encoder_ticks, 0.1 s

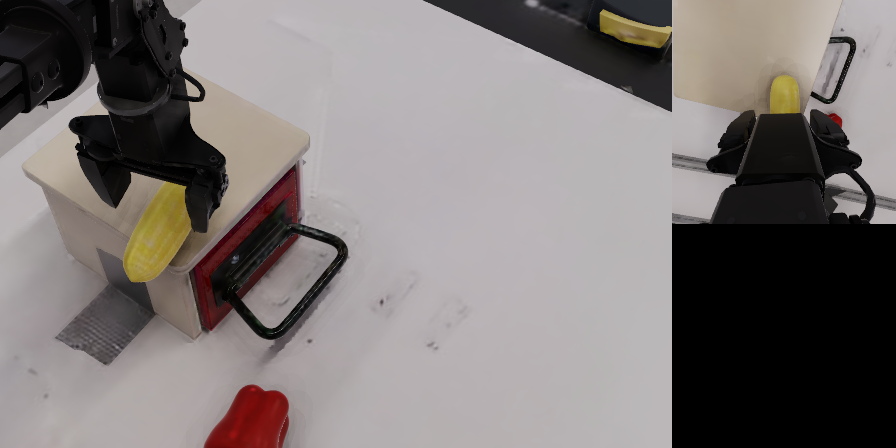R joints 25 5 15 -1 68 6, 277 130 151, 2 0 -100, 29 -96 1, 52. Camera 55 -185 615, 47 36 -80, 61 -79 0
2335,2100,2216,2041,2827,2112,52

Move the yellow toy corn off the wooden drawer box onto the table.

2331,2124,2242,2041,2787,2112,52
